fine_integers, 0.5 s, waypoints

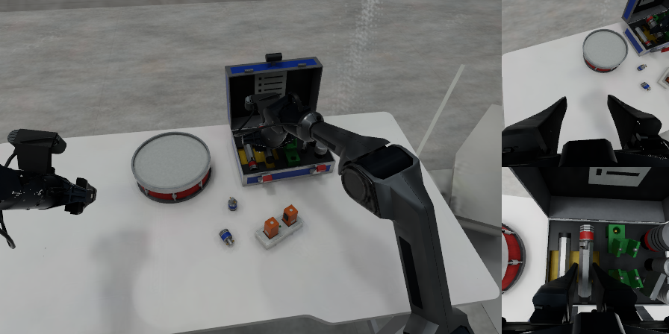R 519 -103 71, 44 5 -90, 11 -99 -1, 22. L 300 293 205, 57 -13 -82, -22 -98 0, 69. Camera -107 13 723, 65 -8 -76, -10 -99 2
51921,-10340,7123,-30237,-1578,-7084,2182,30016,29320,20545,29138,-3186,9295,6912

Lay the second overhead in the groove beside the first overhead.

51846,-10519,6768,-30303,-1636,-7089,0,30028,29321,20564,29137,-3185,9297,7004
